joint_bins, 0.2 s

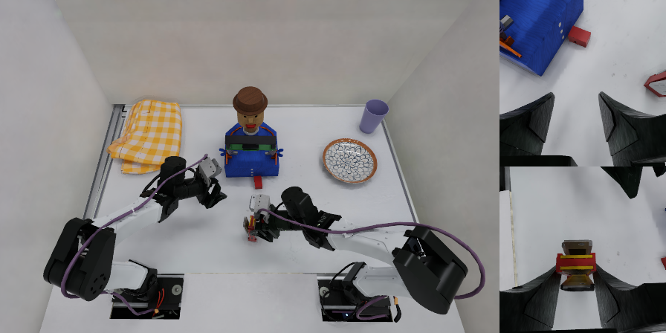R joints 48 73 28 14 -29 -17, 172 -8 90, 14 88 -45, 99 -16 0, 40. L joints -21 78 34 12 34 19, 299 102 98, 45 -77 -45, -86 -51 1, 61. Camera -139 -17 935, 53 2 -85, 1 -100 -2

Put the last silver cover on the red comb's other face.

150 127 125 137 173 151 79 128 128 129 127 128 129 164
